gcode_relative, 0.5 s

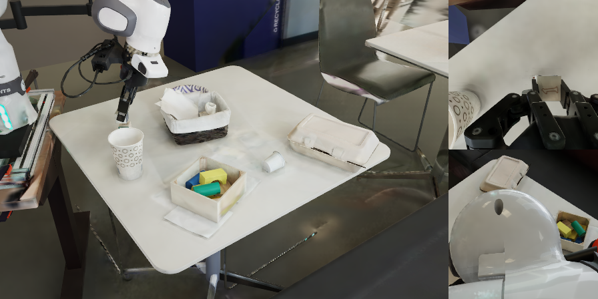R 330 -113 93, -35 6 -93, 20 98 -1, 30. Camera 428 -1177 684, 15 81 -57, 99 -17 1

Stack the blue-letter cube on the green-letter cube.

G91 G1 X0.1 Y0.1 Z-0.4 A0.0 B0.0 C0.0 S0.0
